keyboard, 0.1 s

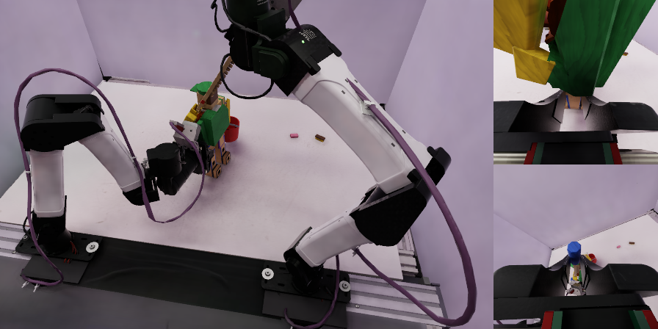R 6 251 615, 10 8 99, 85 51 -13, 22. L -115 624 678, 39 2 92, 92 -2 -39, 32. Camera 727, 0 71 70, 100 0 0

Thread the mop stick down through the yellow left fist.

R> x11 L> x12
